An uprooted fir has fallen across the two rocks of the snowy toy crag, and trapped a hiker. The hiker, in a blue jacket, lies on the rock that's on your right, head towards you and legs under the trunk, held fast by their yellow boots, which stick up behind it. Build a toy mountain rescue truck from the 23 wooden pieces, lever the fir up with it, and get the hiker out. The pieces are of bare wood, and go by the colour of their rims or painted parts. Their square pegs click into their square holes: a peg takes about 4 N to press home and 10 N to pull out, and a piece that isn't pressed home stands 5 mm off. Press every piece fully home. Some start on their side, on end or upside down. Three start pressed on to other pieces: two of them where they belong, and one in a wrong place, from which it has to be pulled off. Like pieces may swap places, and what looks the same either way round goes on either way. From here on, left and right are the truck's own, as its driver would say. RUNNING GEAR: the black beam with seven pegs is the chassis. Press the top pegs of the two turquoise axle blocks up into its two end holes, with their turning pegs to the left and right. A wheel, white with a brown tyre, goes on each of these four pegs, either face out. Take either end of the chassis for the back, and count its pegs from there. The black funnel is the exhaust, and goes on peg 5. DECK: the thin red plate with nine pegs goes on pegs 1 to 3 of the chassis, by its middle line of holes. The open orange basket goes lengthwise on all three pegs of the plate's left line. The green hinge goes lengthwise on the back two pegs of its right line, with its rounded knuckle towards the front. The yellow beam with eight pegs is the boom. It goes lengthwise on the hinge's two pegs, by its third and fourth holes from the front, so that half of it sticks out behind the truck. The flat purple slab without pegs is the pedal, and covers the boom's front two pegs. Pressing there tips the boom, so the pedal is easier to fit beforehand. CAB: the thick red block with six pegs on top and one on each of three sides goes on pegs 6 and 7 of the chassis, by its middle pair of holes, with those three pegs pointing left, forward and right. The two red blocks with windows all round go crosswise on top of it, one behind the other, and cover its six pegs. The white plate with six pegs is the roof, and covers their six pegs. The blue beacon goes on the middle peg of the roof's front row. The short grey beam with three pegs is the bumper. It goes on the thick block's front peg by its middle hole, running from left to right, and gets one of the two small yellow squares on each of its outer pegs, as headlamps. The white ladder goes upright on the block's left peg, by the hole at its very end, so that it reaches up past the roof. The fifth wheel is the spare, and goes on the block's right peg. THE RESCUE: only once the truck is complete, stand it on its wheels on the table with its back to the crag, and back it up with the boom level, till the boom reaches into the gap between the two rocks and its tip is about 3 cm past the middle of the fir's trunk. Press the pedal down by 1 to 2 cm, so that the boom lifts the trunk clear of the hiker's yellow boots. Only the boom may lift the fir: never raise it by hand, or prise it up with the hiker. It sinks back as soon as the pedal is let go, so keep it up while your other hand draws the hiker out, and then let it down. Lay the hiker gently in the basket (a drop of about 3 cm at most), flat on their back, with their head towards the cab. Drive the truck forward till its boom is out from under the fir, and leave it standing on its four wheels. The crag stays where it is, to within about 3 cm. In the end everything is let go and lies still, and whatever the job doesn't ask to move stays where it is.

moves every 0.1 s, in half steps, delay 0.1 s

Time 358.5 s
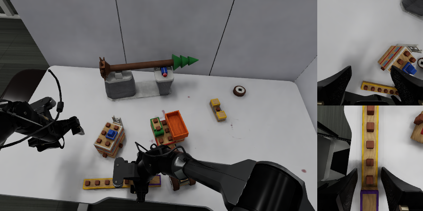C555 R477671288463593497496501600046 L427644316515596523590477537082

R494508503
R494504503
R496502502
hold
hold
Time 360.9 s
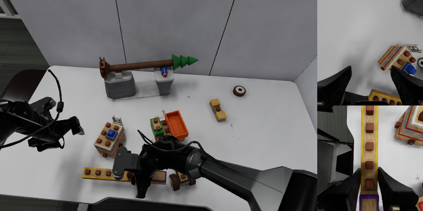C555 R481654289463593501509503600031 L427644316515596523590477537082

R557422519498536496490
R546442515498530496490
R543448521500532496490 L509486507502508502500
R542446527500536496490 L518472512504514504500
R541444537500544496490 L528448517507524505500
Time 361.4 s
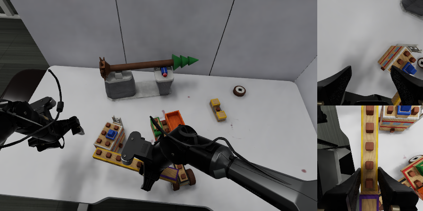C555 R490641292466594508535505594031 L428643316514596524591478534082

R538442546502546496490 L539432520509530507500
R532448553502548498490 L546426517511538511500
R529452555502548498490 L550426512512542513500
R525458559504548498490 L553438506510544515500
R522464564504548498490 L555448502510544515500
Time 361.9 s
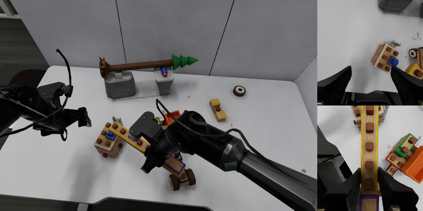C555 R495634300471594517561504579031 L436632320514596526598482512082

R518476570504548498490 L554470498508544515500
R517486575504548498490 L554486496506544517500
R514496581504548498490 L553516490502544520500
R510502585504548498490 L553538486500544520500
R509506579504542498490 L540560495500532514500
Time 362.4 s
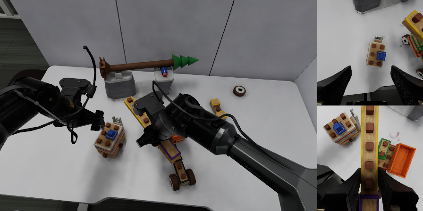C555 R496631315480594529585503552031 L449630319511596525597495476082

R510508569504536498490 L529572505501522510500
R509508559504530498490 L522572512503514506500
R509504545504524498490 L517554510502510502500
R510510533504516498490 L511544511
R511516525504510498490 L507536511
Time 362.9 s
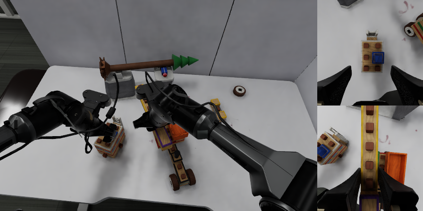C555 R495634324486593533593502536031 L452643319509597523594500466082

R509518521504508498490 L505534511
R508518519504506500490 L505528509
R508516517504506500490 L503524508
R508512517 L503520508
R508510517 L503518506
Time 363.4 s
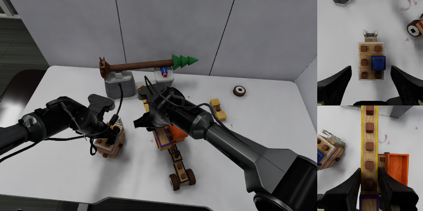C555 R495639326487593534595502531031 L454649321509597523594500465082

R508510515 L501516506502498500500
R510512515504504498490 L501516506
R510508513 L501514506
R510504513 L500508504
R507500511 L500504502
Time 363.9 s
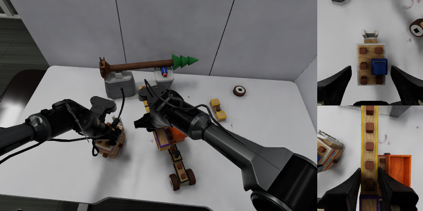C555 R496641327487593534595502530031 L454653322509597524593500464082

R507498511
R507496511
R507496509
R507496509
R505496505
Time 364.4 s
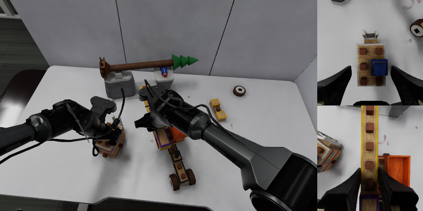C555 R496642328488593535596501529031 L454653322509597524594500465082

R502496504
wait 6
R500504498
R500510498
R500510498
R500512498
R500512498
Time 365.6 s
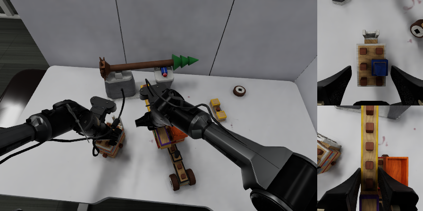C555 R497641329488593536596501529031 L454653322509597524594500465082

R500512498
R500510496
R500510496
R500510496
R502512496
R500510498
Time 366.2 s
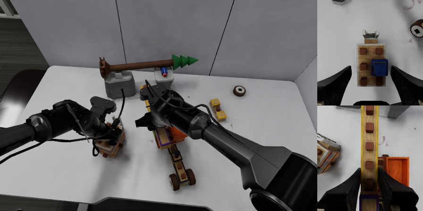C555 R497642328488593536596501529031 L454653322509597524594500465082

R500506498
R500504498
R500504498
hold
R498502500
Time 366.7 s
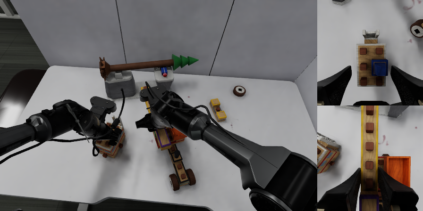C555 R497643328488593536596501529031 L454653322509597524594500465082

R498502500
R500504500
hold
R500504500
R500504498
R500506500
R500504500
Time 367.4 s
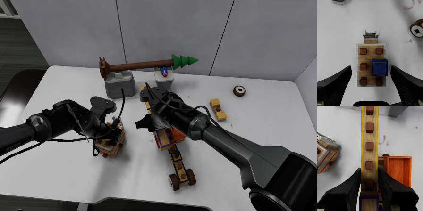C555 R497644328488593536596501529031 L454653322509597524594500465082

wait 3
R500508500
R500514500
R509534491493502495490
R518550482487502489490
R530572466478504481490
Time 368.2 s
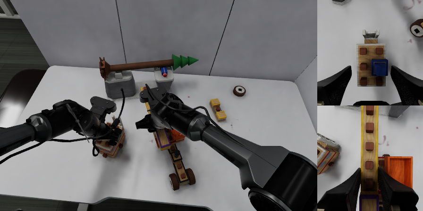C555 R496645329488592537596501529031 L454653322509597524594500465082

R541594455471504473490
R543596453469504474490
R541588455471504475490
R539582457473504477490
R539580457473504477490
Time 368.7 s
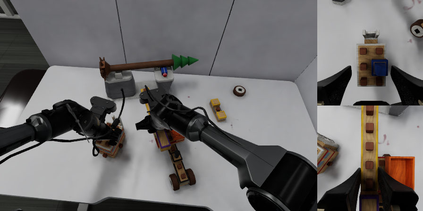C555 R496646329489593536596500529031 L454653322509597524594500465082

R539580457473504477490
R523550473482502486490
R509522489493500495490
R504508496498500498490
R496494502502500504490
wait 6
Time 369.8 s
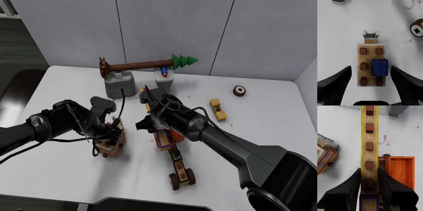C555 R496646329488592536596501529031 L454653322509597524594500465082

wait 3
R500502498498500500515
R500502498498500500515
R500500498498500500512
hold
hold
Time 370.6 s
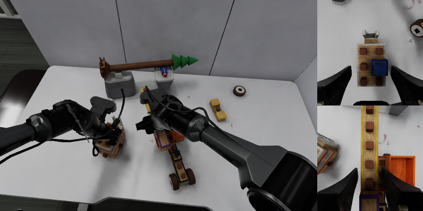C555 R497646328488593536596501529045 L454653322509597524594500465082

hold
R501476494 L502518504500500500495
R502454486502498500500 L503538510500500500495
R519432488 L503542512
R529414492502500500500 L503534510
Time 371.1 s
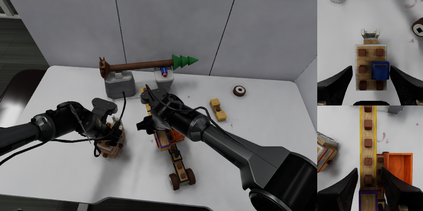C555 R498644327489593535596500528045 L454657323509597524594500465078

R530424496 L503520508
R548444516500502500500 L501512506
R562464533498502500500 L501510506
R572472544496502498500 L500510504
R552478532 L498506502
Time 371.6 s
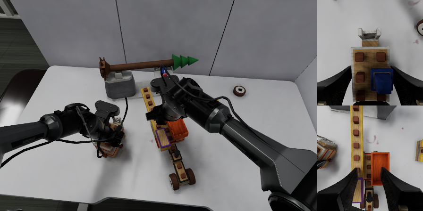C555 R507633329490594534596500527045 L455661324509597524593500464078

R550488532 L498504502
R557498536498500500500
R568504544498500498500
R551502536
R550512532498500498500
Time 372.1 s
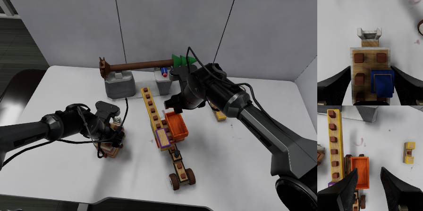C555 R521631338491594532597500525045 L455661324509597524594500465078

R556522534
R565528541496500498500
R550522534
R550526532498500500506
R554526534500500500506
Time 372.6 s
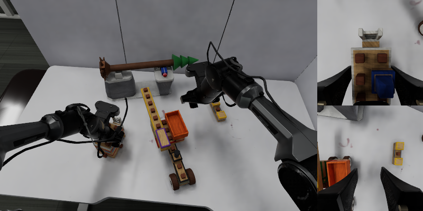C555 R532635343493595529597500524046 L455661324509597524594500465078

R563530539500500500500
R550524530
R550530528 L500500500500500500460
R554534532500500500500 L500500500500500500460
R565540535 L500500500500500500460
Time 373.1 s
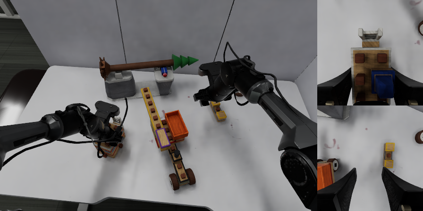C555 R543640349493596528597500524050 L455661324509597524594500465063

R549534526498500500500 L500500500500500500460
R543540527498500500500 L500500500500500500460
R542546529
R542550533500500500500
R538542530
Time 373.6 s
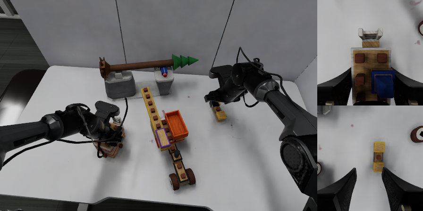C555 R554650353493597524597501523050 L455661324509597524594500465063

R523538525
R511534523
R507530521
R504528520502500500500
R506522515
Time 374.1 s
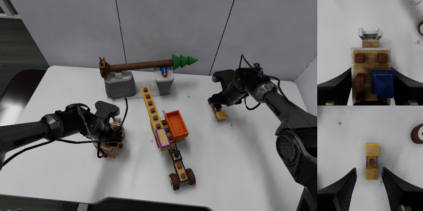C555 R558658356494597523598501522050 L455661324509597524594500465063

R504518516
R506516515
R506516515
R506516515
R504512514
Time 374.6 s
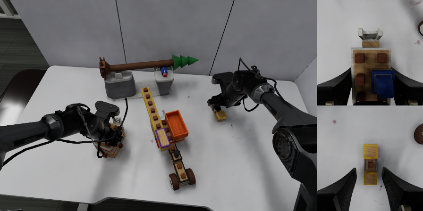C555 R559662357494597523598501522050 L455661324509597524594500465063

R501506512
R501502510
R501500510
R501500510
R501500508
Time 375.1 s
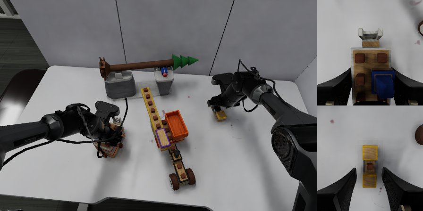C555 R559663358494597524598501522050 L455661324509597524594500465063

R500500504
hold
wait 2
R499518506500502500495 L500480500
R497538510500502500495 L500458502
R497542510 L500432502
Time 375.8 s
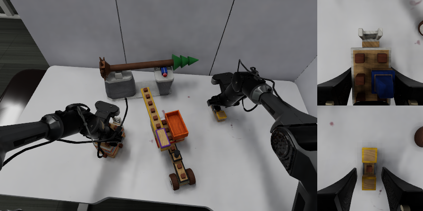C555 R559665359494597524598501522047 L454661324509597524594500465063

R497536508 L505404505
R497522506 L509406511507502495490
R496512504 L511404511507502495490
R496508504 L513400507505502495490
R496506504 L513396507505500493490
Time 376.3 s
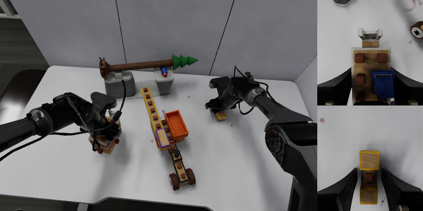C555 R559671360494597524598501522046 L454649324506597522594502466063

R496504502 L525396511505500487490
R496502500 L540398515506498481490
L546404517506498479490
L555408520505498475490
L563410521505498473490
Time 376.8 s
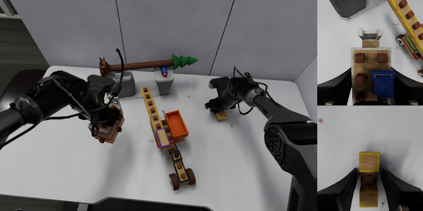C555 R559672361494597524598501522046 L458633326512597522595495468063

L567418522505500471490
L575426521502500470490
L581430519502500468490
L581432517502500468490
R500502500500498500460 L584432516500500466490
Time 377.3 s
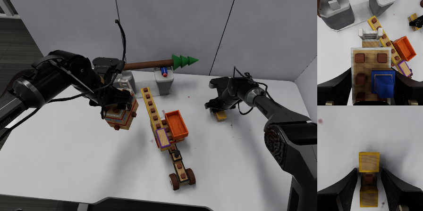C555 R559672361494597524598501521046 L472620332530593523593477471063

R500502500500498500460 L589434518499500462490
R500500500500500500470 L582438514500500464490
R500502500500500500470 L586442514498500462490
R500502500500500500470 L590444515495498460490
L580450515498498466490
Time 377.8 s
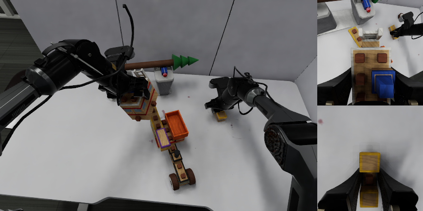C555 R559672361494597524598501521031 L486615336547586519587458475063

L574458513496496466490
L568466512496496468490
L562468511496494470490
L555468508499496474490
L547466507499496476490
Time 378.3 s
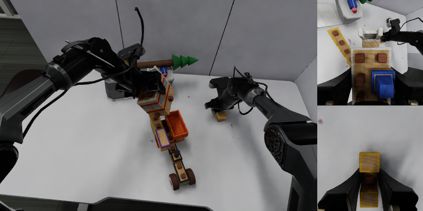C555 R559672361494597524598501521031 L497616338558580515581444483063

L541466507502496480490
L537466508502496482490
L535466506502496482490
L533466504502496482490
L533466504502496482490
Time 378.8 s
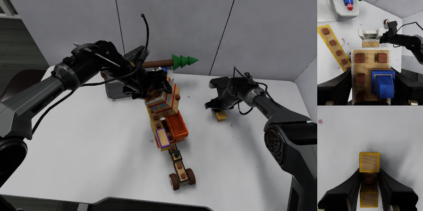C555 R559672361494597524598501521031 L501617339562577514578439488063

L530466502502498484490
L524466501504500485490
L520464500507500489490
L516462500507500489490
L516464498507502489490
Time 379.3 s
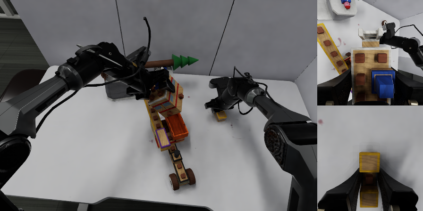C555 R559672361494597525598501521031 L503618340565575513576436491063

L514464498507502491490
L512466499507502491490
L508472499507502493490
L504478500505500495490
L502484500
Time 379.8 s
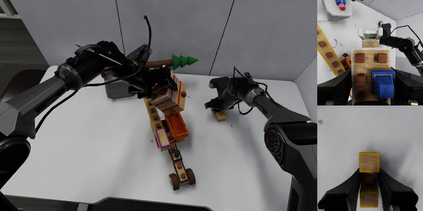C555 R559672361494597525598501521031 L505615340567572514574433489063

L500492500
hold
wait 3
R500478500
R500456498
R489424493499506508490
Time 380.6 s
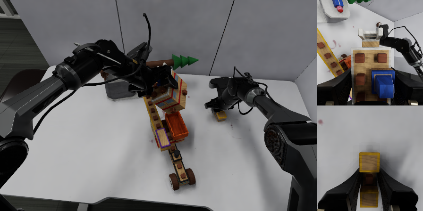C555 R559672361494597524598501521031 L505614340568572515573433488063

R478396486502510516490
R463376480503518528490
R455372475504522538490
R448376466501524542490
R445382460499522544490
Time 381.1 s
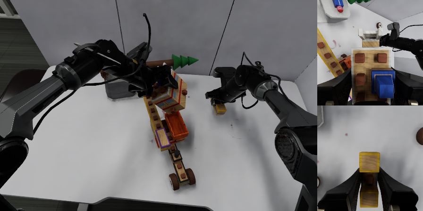C555 R553654359482595527598515512031 L505614340568571515573433489063

R444386454497520545490
R444386452499520544490
R446382450499518546490
R446380448497516547490
R443378444497512547490
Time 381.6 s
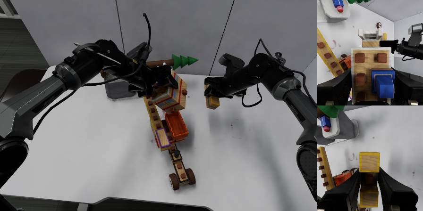C555 R540630350457585532589546497031 L505614340568571515573433489063

R443376440498510549490
R440378435498508549490
R437378431498506549490
R446420448498504534490
R456460467498500520490
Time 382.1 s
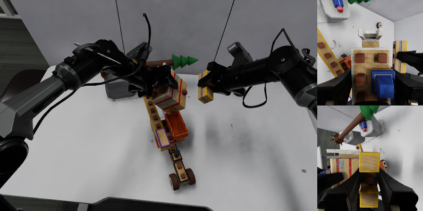C555 R531611341438570536572569490031 L505614340568571515573433489063

R466488482499498510490
R475496491499500506490
R479494492501500506490
R479494492
R479496492
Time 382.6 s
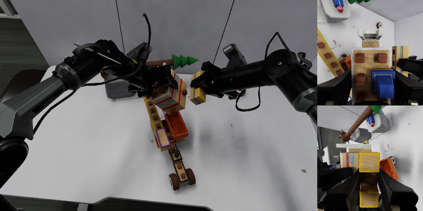C555 R525610339434567535568573488031 L505614340568572515573433489063

R479496494
R483494494
R489492495
R493492495
R495492495
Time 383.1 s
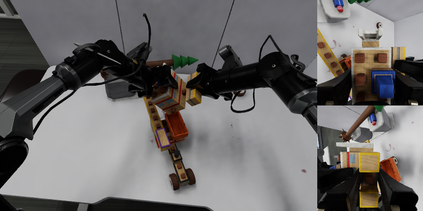C555 R522611339434566535567573489031 L505614340568572515573433489063

R495492495
R495492495
R495492495
R497494494
R497494494
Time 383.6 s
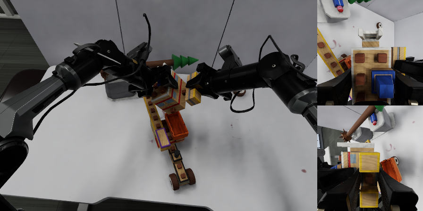C555 R522610339433566535567574489031 L505614340568572515573433489063

R500496496
R500496496
R500496496
R500496498
hold
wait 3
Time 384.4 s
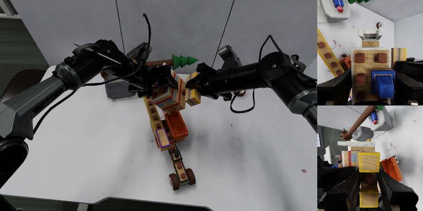C555 R522610338433565535566574489031 L505614340568572515573433489063

R496502500500500502490
R492506503
R492506503
R494508503
R496510504
R497510506
R499508506
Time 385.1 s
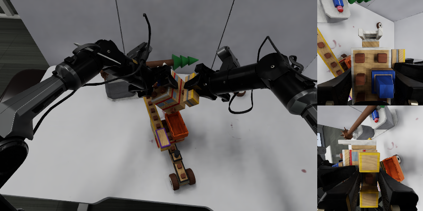C555 R520610338432565534566575489031 L505614340568572515573433489063

R499508506
R499508506
R499508506
R499508506
R499508506
R498508504
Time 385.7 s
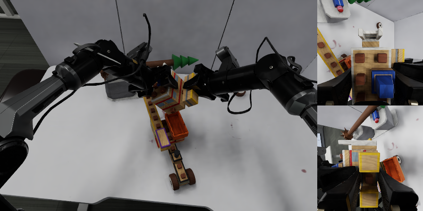C555 R520611338432565535566575489031 L505614340568572515573433489063

R498508504
R498508502
R498506500
R498504500
R496504500
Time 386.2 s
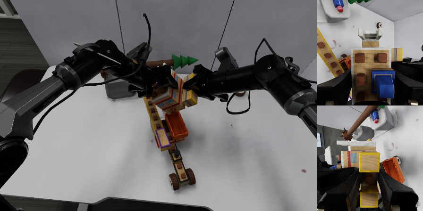C555 R520611339432565535566575489031 L505614340568572515573433489063

R496504500
R496504500
R496502498
hold
hold
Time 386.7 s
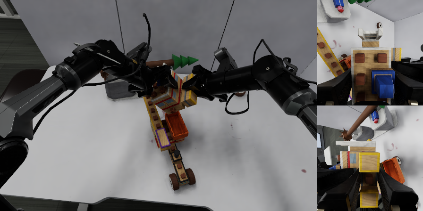C555 R519612339433565535566574489031 L505614340568572515573433489063

hold
R494504501
R488510501 L498500502
R481520496498496500490 L508484501502500496490
R478526488494494501490 L518468500505498491490
R478530482490492499490 L522460497507498489490
R475532479488492499490 L528452495507500487490
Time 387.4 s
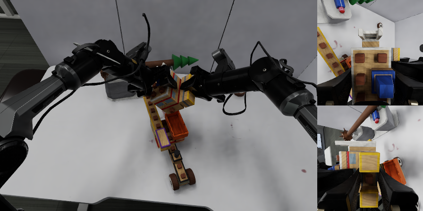C555 R518613339432564536566575490031 L504614340567572516574433489063

R480530480488492499490 L528452497507500487490
R482526482490492499490 L526452497507500487490
R482524482490492499490 L524454497507498487490
R484526482490492497490 L526454497507498487490
R488518487494494499490 L518466498505498489490
R493512491496496498490 L514474498503500492490
R497506494 L508482501501500494490
R500504496498498498490 L506486501
R502500498500500498490 L502492502502500496490
R504498500 L500496502500500498490
R506494501500502500490 L498500502
R508492501 L494504503498500500490
R510492503502502500490 L494506503
R510492503 L494506503
R510492503 L494506503
R508492501 L494506503
R508492501 L494506503
R508492501 L494506503
R508492501 L496504500
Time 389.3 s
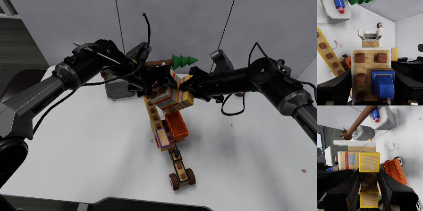C555 R517614339432564535565575489031 L504614340568572516574433488063

R506492501 L498504500
R506494501 L498504500
R506494501 L498504500
R504494502 L498504500
R504496502 L498504500
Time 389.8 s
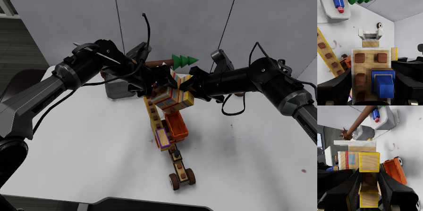C555 R518614339432564535565575489031 L504614340568572515573433488063

R502496502 L498504500
R502496502 L498504500
R502496502 L498504500
R502496502 L498504500
L498504500
R502498500500500500515 L498504500
R502498500500500500515
R502498502500500500512
